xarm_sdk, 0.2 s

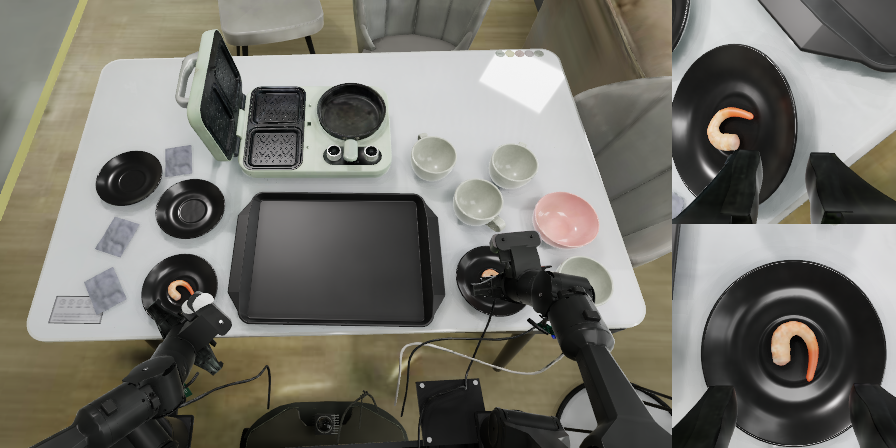R 254 -321 99, 39 -3 -92, 8 -99 7, 54. L 191 254 80, 59 10 -80, -59 -63 -51, 21. Camera 7 -13 856, 44 1 -90, -1 -100 -1
right.set_servo_cartesian([253.6, -320.7, 99.2, 175.5, -22.9, 6.5])
right.set_gripper_position(553)
left.set_servo_cartesian([191.1, 254.3, 80.4, -147.2, -18.2, -54.5])
left.set_gripper_position(213)

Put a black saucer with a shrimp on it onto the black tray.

right.set_servo_cartesian([271.0, -330.4, 78.9, 179.1, -12.3, 7.5])
right.set_gripper_position(550)
left.set_servo_cartesian([191.5, 268.5, 67.8, -141.1, -3.4, -59.7])
left.set_gripper_position(200)
